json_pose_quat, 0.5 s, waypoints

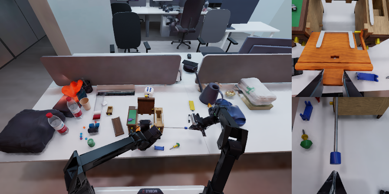R 385 -297 91, 3 71 -70, 100 -5 0, 0. L 304 21 152, 62 -2 -78, -3 -100 0, 30. Camera -57 29 865, 69 -2 -72, -2 -100 1
{"right": {"position": [0.385, -0.297, 0.091], "rotation": [0.265, -0.668, -0.637, -0.279], "gripper": 0.000}, "left": {"position": [0.304, 0.021, 0.152], "rotation": [0.006, 0.944, -0.015, 0.329], "gripper": 0.030}}

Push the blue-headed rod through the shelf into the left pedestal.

{"right": {"position": [0.385, -0.296, 0.091]}, "left": {"position": [0.334, 0.019, 0.135], "rotation": [0.006, 0.945, -0.017, 0.328], "gripper": 0.015}}
